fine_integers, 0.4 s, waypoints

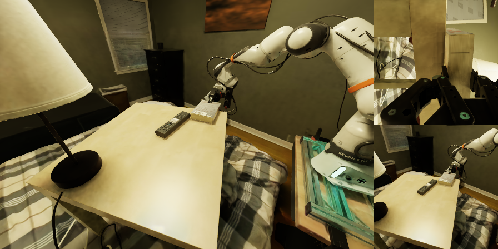R 586 71 14, -22 98 2, 2 -2 100, 32. Camera 317 669 336, 48 -66 -57, -82 -57 -4
58648,7108,1423,2189,-20744,-21195,3196

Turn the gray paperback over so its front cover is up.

58331,7450,1434,1961,-21189,-21245,6
